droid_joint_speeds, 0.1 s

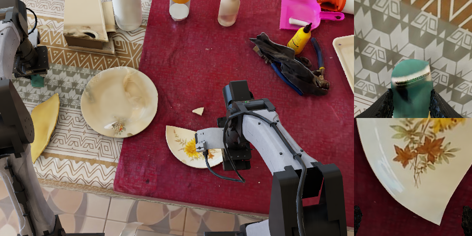R joints 8 90 52 -52 1 -86, 246 -197 35, -1 -1 -100, 100 6 -1, 93. L joints 12 134 116 -69 -2 0, 458 332 51, 5 6 -100, 19 -98 -4, 35. Camera -10 -9 903, 37 -5 -93, -1 -100 5

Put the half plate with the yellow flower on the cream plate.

[0.01, -0.03, -0.01, 0.02, 0.01, 0.01, 0.00, 0.01, 0.02, -0.08, 0.10, 0.01, -0.01, 0.68]
